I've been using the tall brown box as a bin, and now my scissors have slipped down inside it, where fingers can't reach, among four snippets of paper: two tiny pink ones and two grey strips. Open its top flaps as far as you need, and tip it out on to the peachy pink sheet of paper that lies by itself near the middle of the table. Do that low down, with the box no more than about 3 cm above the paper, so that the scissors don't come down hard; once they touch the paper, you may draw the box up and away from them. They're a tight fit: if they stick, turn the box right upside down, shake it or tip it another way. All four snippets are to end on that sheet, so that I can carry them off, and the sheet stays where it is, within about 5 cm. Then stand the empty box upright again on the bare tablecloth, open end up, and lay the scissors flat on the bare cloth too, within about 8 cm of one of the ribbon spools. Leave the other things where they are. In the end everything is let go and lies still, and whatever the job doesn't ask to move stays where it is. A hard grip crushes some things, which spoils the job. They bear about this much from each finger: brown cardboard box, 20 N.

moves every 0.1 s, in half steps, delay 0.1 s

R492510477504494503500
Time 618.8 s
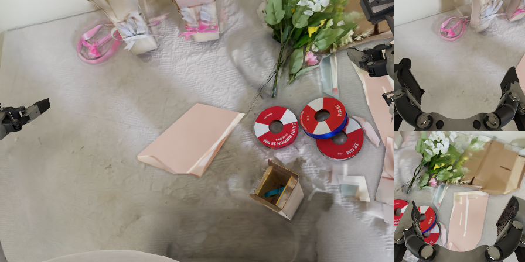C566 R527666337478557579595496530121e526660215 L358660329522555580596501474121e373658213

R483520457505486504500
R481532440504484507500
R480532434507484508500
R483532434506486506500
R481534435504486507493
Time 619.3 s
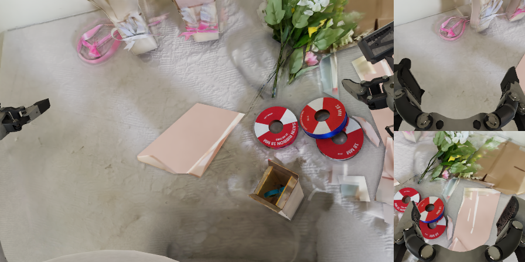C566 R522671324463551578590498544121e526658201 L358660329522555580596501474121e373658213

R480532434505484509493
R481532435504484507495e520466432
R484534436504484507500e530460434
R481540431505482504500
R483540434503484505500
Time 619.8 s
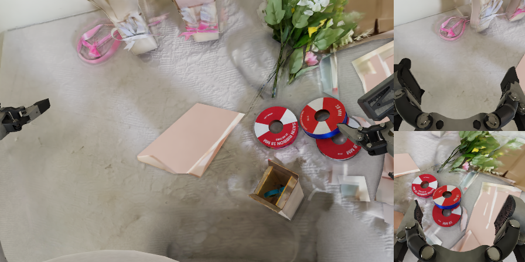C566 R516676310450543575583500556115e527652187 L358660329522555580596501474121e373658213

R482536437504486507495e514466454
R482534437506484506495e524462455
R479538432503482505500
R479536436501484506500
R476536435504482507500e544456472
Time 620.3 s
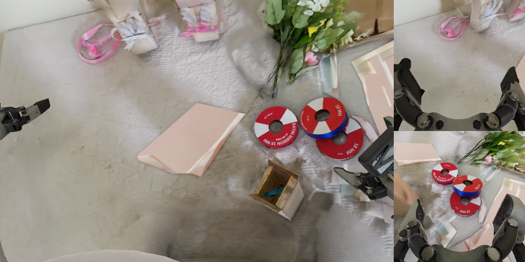C566 R511683295437535569574500567110e529645177 L358660329522555580596501474121e373658213

R475534436504482507500e546456480
R472538436503482505494
R469536437503482505494
R469536442504484507500e550464500
R462534450504486507500e558466510
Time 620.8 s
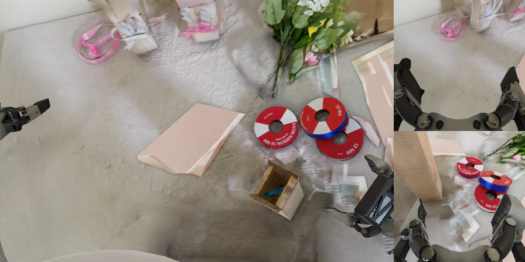C566 R503691280425525561563499578105e537637174 L358660329522555580596501474121e373658213

R451540447501484506500
R452532458503486505500
R471520475502492504500e530490518
R474512489502496504495e531492520
R470516487499494503495
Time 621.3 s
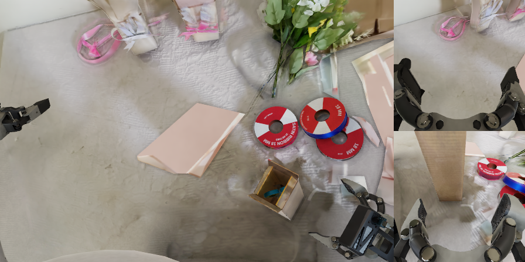C566 R494697271419521554555499583103e545633176 L358660329522555580596501474121e373658213

R469514489500494504500
R477510494
R482510496
R485508497501498502500e511500512
R485508497e512500514
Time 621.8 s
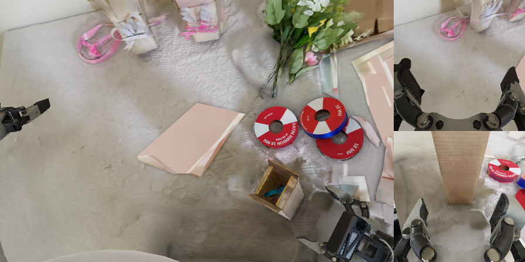C566 R488700270417519552553500585100e546634178 L358660329522555580596501474121e373658213

R485506494
R486506496501498502500
R489506497
R493504499
hold
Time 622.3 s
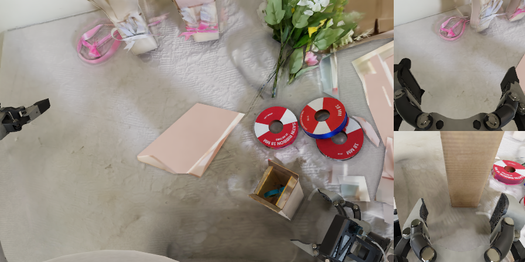C566 R485701269416518551552500586100e547635180 L358660329522555580596501474121e373658213

hold
hold
R487498514500502500494
R474496528500504500494
R465490537501504502488
R465490537501504502488
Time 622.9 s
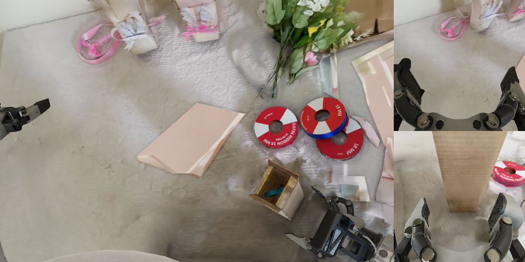C566 R481701273417518553554500584092e545637180 L358660329522555580596501474121e373658213

R477492524501502502488
R490492510502500504488
R499496503501500502488
R500500500500500500488
R500500500500500500488
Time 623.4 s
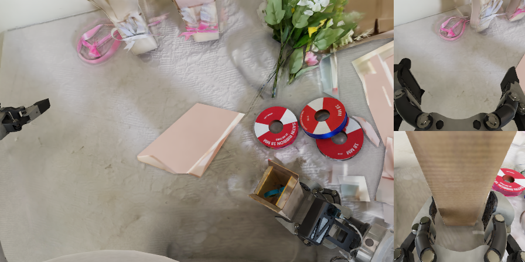C566 R478700276417517554554500584071e542640181 L358660329522555580596501474121e373658213

R500500500500500500488
R500500500500500500488
R500500500500500500488
R500500500500500500494
R500500500500500500494
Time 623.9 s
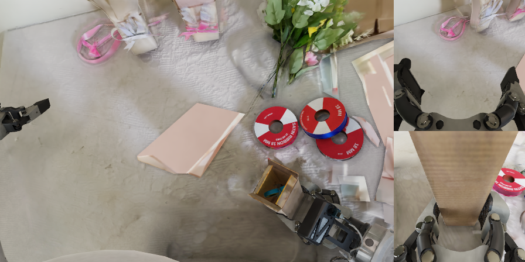C566 R478700276417517554554500584062e543639181 L358660329522555580596501474121e373658213

R500488500500500500494
R500474500500500500504
R500454500e519474490
R500444500e525468487
R501464497
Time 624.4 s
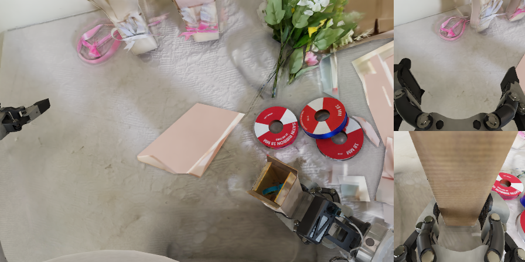C566 R478694276418517554555500584062e544637179 L358660329522555580596501474121e373658214

R501488497
hold
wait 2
R485498519500502500500 L528492501496504502490
R471498539500506500500 L553486501495510503490
R461492553503508501500 L571476505496514505475
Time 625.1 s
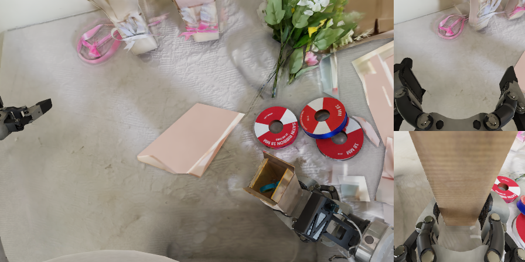C566 R477692278418518554555500583062e545637179 L361660329522557579596501472115e372658214

R460492556504508503500 L573476504493514504480e470494512
R460492556502508504500 L575474505493514504488e457492514
R474496537501506502500 L545486503497510506500
R474496537501506502500 L548486504497510504482
R467500545500508500500 L560482502495512503482e465490523
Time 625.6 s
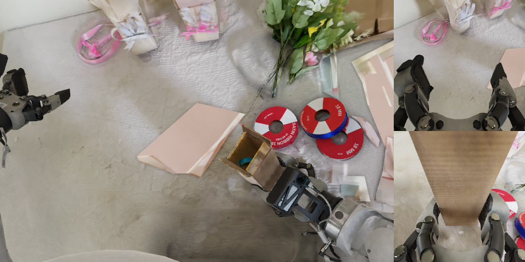C566 R469691289421518559560499580062e537645183 L376655330528562573593502462090e367657218

R461494555501508502500 L574474503494514506488e454484532
R473494535 L544486501497510506500
R474496537501506502500 L547484502497512504483
R467500545500508500500 L560484502493512504484e466482539
R459496554501508502500 L575478505493514504490e459476550
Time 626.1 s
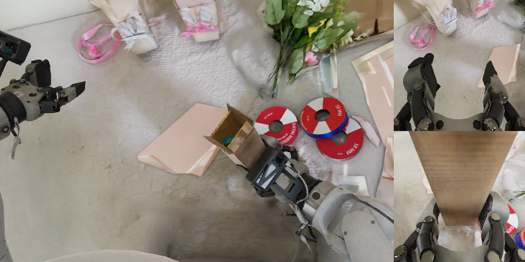C566 R462692300425518564565499576062e531651188 L390651330533567567589502454065e362655224

R473496535 L542490502497510506500
R474496537501506502500 L545490503497510504487
R468500547500508500500 L560490502493512504487e478476548
R459496554501508502500 L575484505493514504492e477468562
R473494535 L543490504497510506500
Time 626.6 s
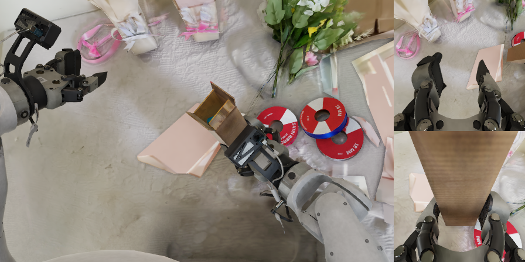C566 R455692311429518568569499572062e523657195 L405648330537571559584502445048e356650235

R472496533501504502500 L547492502496510505492
R467500545500506500500 L560494502493512504492e494472551
R459496554501508502500 L577490504493514504495e489460563
R472494536 L543494504496508505500
R471496534499504503500 L545498503497510504500
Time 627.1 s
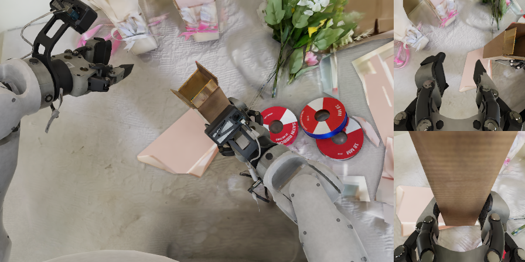C566 R447691321433517572573499568062e514661203 L420646331540576552577502437040e354642249

R467500545498506501500 L560502502493512504500e508470548
R461496550500508500500 L572500502493514504500e508462557
R471494534 L544498506497508506500
R483496514 L538498502497508504500
R496498505 L537500501496508502500e501470531
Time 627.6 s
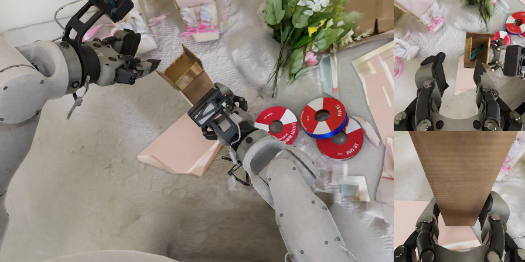C566 R441691329436518575576500565062e508663209 L432646331542579545572501431040e356637258

L535500502496506502500e493464533
L522500504498504505500
L522500502497504504500
L521500500e493472520
L516500500498504501500e484466520
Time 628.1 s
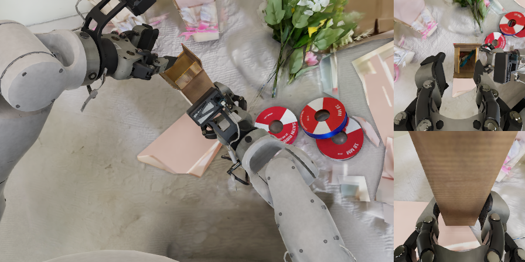C566 R441691330436518575576500565062e508663209 L440646331542581541569500428040e358632264

L508500502
L511500503498502501500
L514502501e491470516
L512500501498502501500e482462517
hold
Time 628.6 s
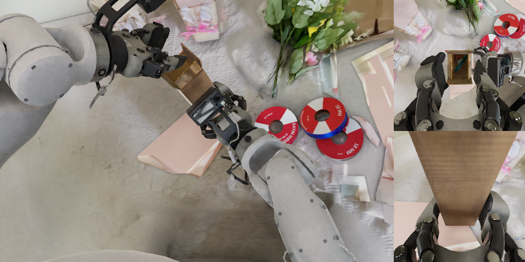C566 R441691330436518575576500565062e508663209 L444647331543582538567499426040e356625268

hold
hold
hold
L498502501500500500461
L498500501500500500461
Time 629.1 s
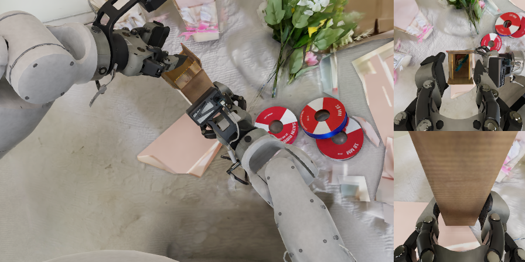C566 R441691330436518575576500565062e508663209 L443646332543582538567500426027e355623269

L500500500500500500474
L500500500500500500494
hold
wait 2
L501514497
L503526496
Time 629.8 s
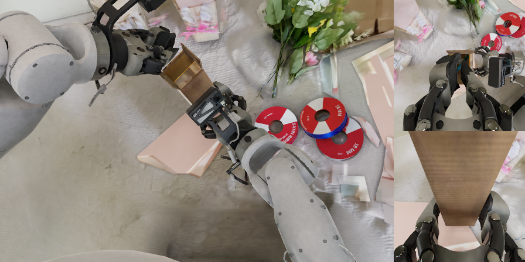C566 R441691330436518575576500565062e508663209 L444647332543582539567500426000e354623268

L502540495
L501544497e481494494
L499542498e480488497
L494536501
L497518499500502500536
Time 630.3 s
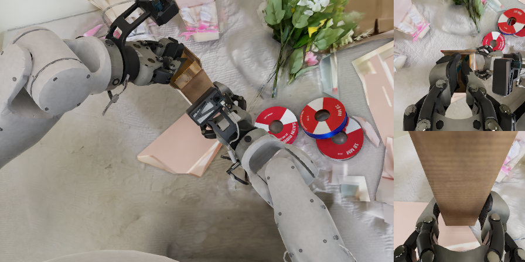C566 R441691330436518575576500565062e508663209 L444656331543582538567500426000e352623267

L497508499500502500536
L500502500500500500528
L500502500500500500509
hold
hold
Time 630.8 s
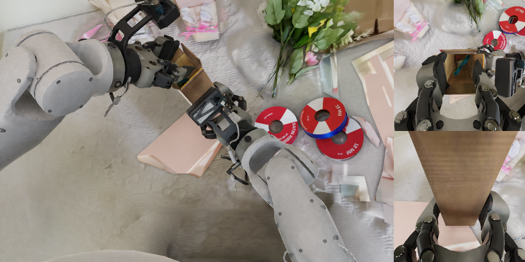C566 R441691330436518575576500565062e508663209 L444657331543582538566500425036e351624267

hold
hold
L499474498
L496448497
L484432488504500495500
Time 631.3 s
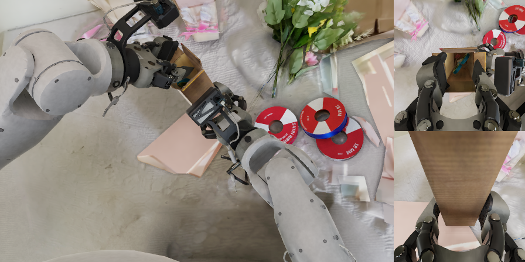C566 R441691330436518575576500565062e508663209 L443655331543582538566500425036e350623266

L469434480507502492500e449466486
L468452479506502494500e448466483
L455480476508502493512
L447502465509506491512
L439514463507506492508
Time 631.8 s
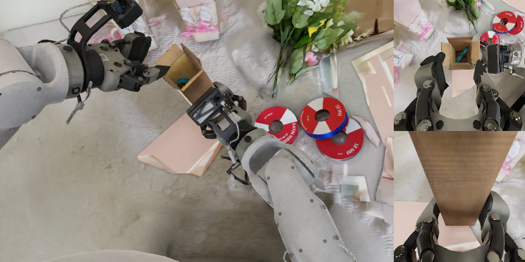C566 R441691330436518575576500565062e508663209 L436644326549577541565500424043e340617261

L443516462506506490510
L441520462506506490509
L439522463507504492506
R500500500511496487500 L443526465507504492508
R500500500522494474500 L442534463506506490507
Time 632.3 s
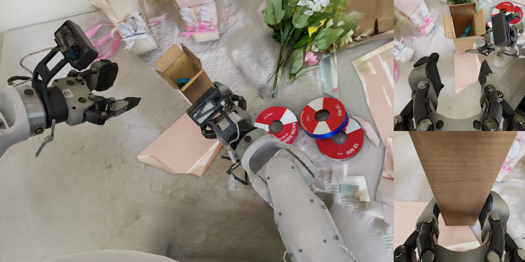C566 R440691330436517575576495565062e509663210 L420648316559567544559501420059e323613239

R502504499523494472500 L445536466504506491505
R501504497532490462500 L448544467503504494505
R502504499541488450500 L452550469505504493500
R504506498540488451500 L453552471503504494500
R504506498540488449500 L454560475502504495500
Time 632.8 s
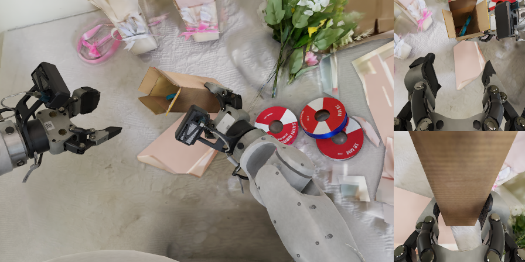C566 R440690330436516575563454563062e515662213 L409656310567560545555501417067e315605224

R504506498547486443500 L461564478503504494500
R502506499544486447500 L464566479501504493500
R502506499544488447500 L465566478501504493500
R504508500543488445500 L467564481503504494500
R504508500538488452500 L470562482502504495500
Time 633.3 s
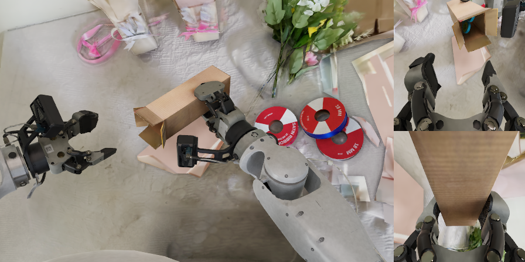C566 R440691330436516575523411539062e524661218 L400671305573553544551501414067e314602219

R505504502523494472500 L482540487
R505506502517496477500 L486532491501500497500e504518491
R504506500517496477500 L487528493503502496500e504520491
R505504502516496480500 L485532492
R505502502514498483500e526490522 L487524493501502497500
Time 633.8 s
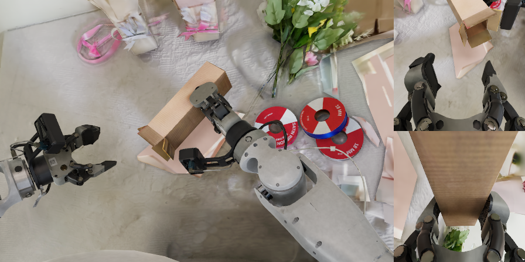C566 R440691329435517575494402517062e529659222 L395681302575550543549500413067e315606218

R505504502511498487500e527488524 L493518495
R505504502508496489500 L493516495
R506506503508498489500 L495514496501500497500
R508504502508500489500 L495514496
R505506502506500490500e521488523 L494516494499502498500
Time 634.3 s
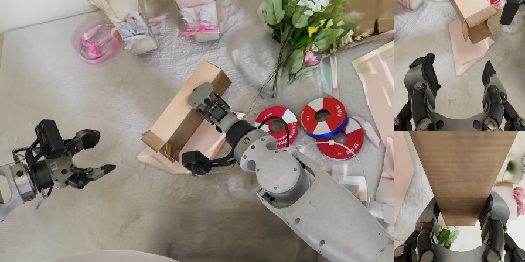C566 R440691330435517575486401510062e532658226 L393685301577548543549500413067e315608218

R505504502506500490500e524486528 L495512496
R505500502505498493500 L497508499
R505500502
R504500503
R503502501
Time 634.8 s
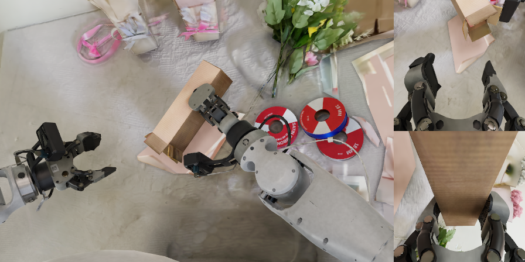C566 R440691330436517575481402506062e535656230 L392687301577547542548500412067e316609218

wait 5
R496496502512498493500
R493490504522496486500
R490488503529496482500
R489486501531496481500e513484541
R487488498531496481500e517480548
R486482496533494477500
